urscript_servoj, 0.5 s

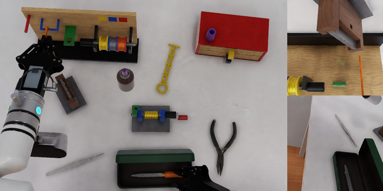R joints 17 84 -162 -113 2 31 -1, 220 -44 63, 34 57 -75, 92 -3 39, 20. L joints 11 -127 101 85 177 4 -11, 470 242 134, 95 -4 -31, 3 100 -3, 3. Camera 157 26 916, 26 2 -96, 7 -100 0
servoj([0.2912, 1.4693, -2.8217, -1.9771, 0.0361, 0.5364, -0.0129]) # right
rq_move(179) # right
servoj([0.1959, -2.2201, 1.7659, 1.4781, 3.0969, 0.0660, -0.1943]) # left
rq_move(243) # left

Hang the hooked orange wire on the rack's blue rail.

servoj([0.0585, 1.5747, -2.5739, -1.9765, 0.4023, 0.6038, 0.4399]) # right
rq_move(184) # right
servoj([0.1565, -2.2197, 1.7443, 1.4263, 3.0966, 0.0399, -0.1821]) # left
rq_move(250) # left
